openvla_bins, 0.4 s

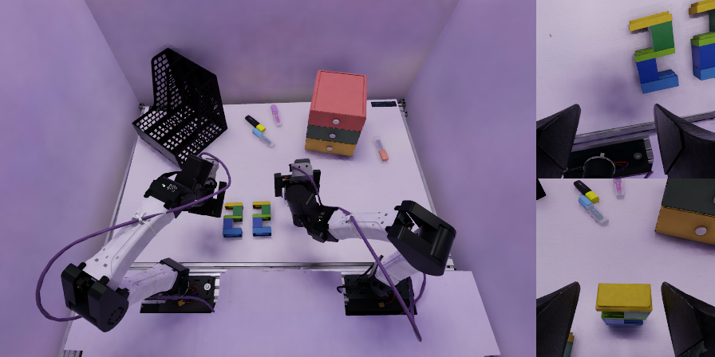R 81 -8 945, -8 -76 65, 100 -9 2, 82. L -184 88 894, 12 6 99, 98 16 -13, 74. Camera 952, -2 -52 -86

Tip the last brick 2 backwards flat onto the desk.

129 128 129 128 128 128 254 128 128 128 128 129 128 228
